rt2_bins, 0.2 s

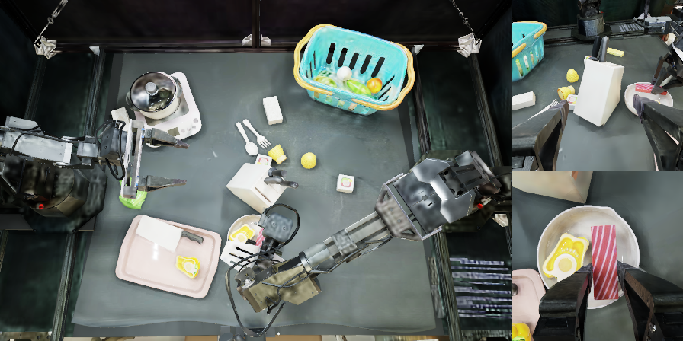R -139 -8 47, 49 -5 -87, -37 -92 -16, 23. L 9 149 189, -2 -97 -22, -100 3 -5, 68. Camera -261 -1 903, 33 0 -94, 0 -100 0

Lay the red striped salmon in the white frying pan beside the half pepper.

0 128 129 124 128 128 128 255 128 128 128 128 128 128 0
